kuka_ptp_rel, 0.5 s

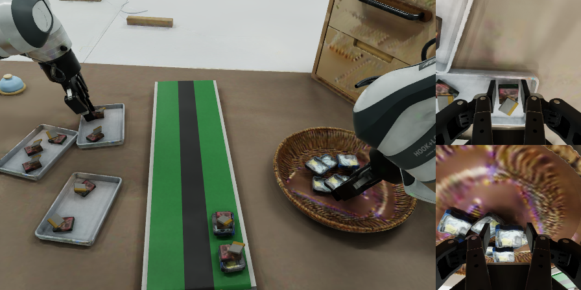R joints -8 -13 21 -160 53 162 108, 439 -284 36, 33 25 -91, -61 79 0, 51. L joints -9 31 2 -96 -19 130 -97, 691 281 18, 6 -24 -97, 97 25 0, 34. Camera 6 -17 516, 75 -3 -66, -1 -100 3

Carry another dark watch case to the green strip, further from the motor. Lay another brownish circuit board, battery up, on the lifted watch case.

R: PTP_REL {A1 0.42, A2 0.36, A3 -0.46, A4 0.20, A5 0.25, A6 0.22, A7 -0.39}
R: GRIP(0.1)
L: PTP_REL {A1 -0.38, A2 -0.06, A3 0.27, A4 -0.15, A5 0.29, A6 0.42, A7 -0.46}
L: GRIP(0.0)
